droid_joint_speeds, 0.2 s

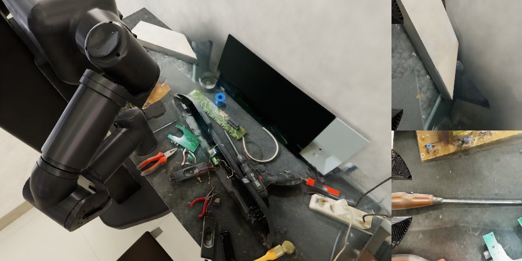R joints 64 -16 10 -145 -59 60 -44, -18 -86 85, 3 26 -97, -12 -96 -26, 50. L joints 57 12 4 -142 6 26 -1, 266 231 162, 80 -10 -59, -15 -99 -3, 105. Camera -115 -567 957, 30 35 -89, 75 -66 0

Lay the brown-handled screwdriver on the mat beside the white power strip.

[-0.02, -0.10, 0.04, 0.01, -0.07, -0.08, -0.05, 0.52, 0.00, 0.00, 0.00, 0.00, 0.00, 0.00, 0.00, 0.00]
